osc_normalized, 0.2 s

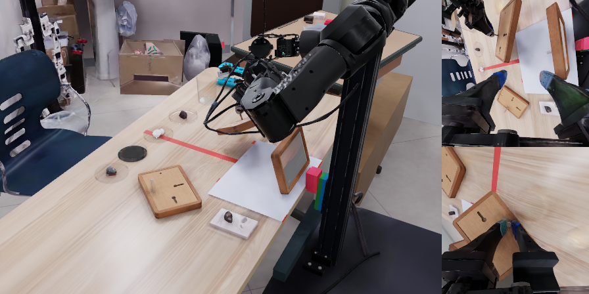R 354 -112 91, 10 44 -89, 27 -87 -41, 6. L 224 50 189, 24 -51 -83, -90 21 -39, 62. Camera -191 1009 794, 40 -73 -56, -87 -48 2

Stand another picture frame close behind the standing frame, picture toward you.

[-0.039, 0.162, 0.005, 0.071, 0.127, 0.000, 1.00, 0.044, 0.045, 0.014, -0.010, -0.136, -0.076, -0.32]
